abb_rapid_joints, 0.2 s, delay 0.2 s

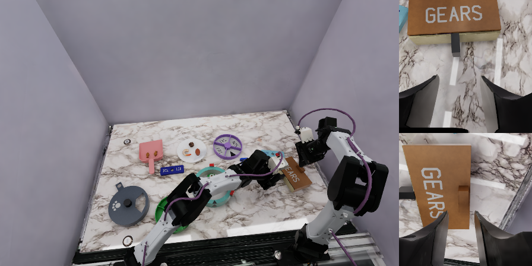R joints -25 102 79 -52 -12 -37, 337 -439 102, 32 9 -94, 24 -97 -1, 36. L joints -60 139 107 3 18 9, 289 -277 71, 14 -87 -47, -99 -16 1, 56. Camera -100 73 882, 65 -4 -76, -9 -100 -2
T_ROB_R: MoveAbsJ [-25.4,101.7,79.5,-52.0,-12.4,-37.1], vmax, fine, tool0;
T_ROB_R: g_MoveTo 35.6;
T_ROB_L: MoveAbsJ [-59.6,139.1,106.9,2.8,18.5,9.4], vmax, fine, tool0;
T_ROB_L: g_MoveTo 56.0;

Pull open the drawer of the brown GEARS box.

T_ROB_R: g_MoveTo 36.2;
T_ROB_L: MoveAbsJ [-60.8,145.5,113.6,9.1,14.1,5.4], vmax, fine, tool0;
T_ROB_L: g_MoveTo 56.3;
